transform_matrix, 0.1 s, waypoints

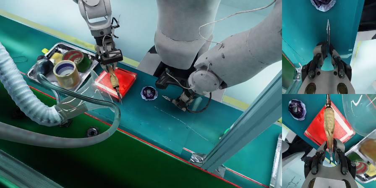R 218 -182 62, 30 31 -90, 68 -73 -3, 19. L 218 120 22, -2 -26 -96, -99 11 -1, 5. Camera 659 176 736, -49 -24 -84, -45 89 0
right matrix: 0.667 0.682 0.300 0.218 0.605 -0.731 0.314 -0.182 0.434 -0.028 -0.901 0.062; gripper: 0.019
left matrix: -0.111 -0.994 -0.020 0.218 -0.958 0.112 -0.262 0.120 0.263 -0.010 -0.965 0.022; gripper: 0.005

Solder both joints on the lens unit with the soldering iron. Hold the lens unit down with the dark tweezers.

right matrix: 0.640 0.687 0.343 0.215 0.628 -0.725 0.283 -0.182 0.443 0.034 -0.896 0.055; gripper: 0.000
left matrix: -0.109 -0.994 -0.021 0.219 -0.959 0.110 -0.261 0.123 0.261 -0.008 -0.965 0.016; gripper: 0.000
